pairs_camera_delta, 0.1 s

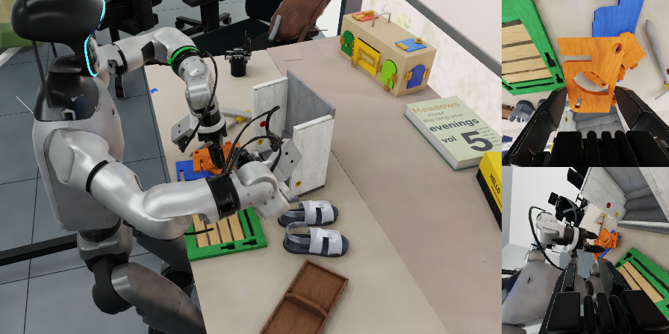R -20 -18 885, -29 -45 85, 51 67 53, 28. L -71 -28 1057, 15 70 70, -11 -69 71, 66. Camera 767, 0 -75 -67

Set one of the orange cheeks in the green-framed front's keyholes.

R: position x=+0 y=+0 z=+0 rotation rx=+0.0 ry=+0.0 rz=+0.1 grip=-1 | L: position x=+4 y=-9 z=-57 rotation rx=-2.3 ry=+9.2 rz=-6.5 grip=-40
